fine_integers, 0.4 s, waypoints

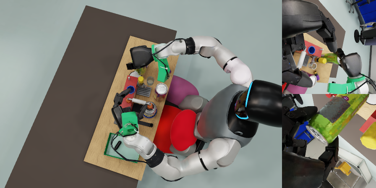R 413 -123 204, 39 -34 -86, 56 83 -7, 56, tips 0 53 135, -3 118 128, -42 41 60. L 345 62 318, -34 -92 -21, -93 36 -7, 70, tips -3 -43 133, -5 -124 128, -42 -41 59. Camera 259 236 1110, 9 -24 -97, -93 -36 0
41272,-12267,20361,7446,25273,-3040,5552,2,5257,13509,-291,11821,12826,-4219,4127,5977,34520,6161,31829,10173,-15804,9117,6973,-251,-4292,13264,-547,-12449,12834,-4238,-4071,5913

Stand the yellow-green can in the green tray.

37311,-9960,30949,3020,25605,-2204,1159,5,5268,13505,-291,11822,12826,-4220,4128,5972,34997,4639,30977,9923,-16200,7600,7723,-233,-4350,13265,-532,-12397,12834,-4238,-4071,5911
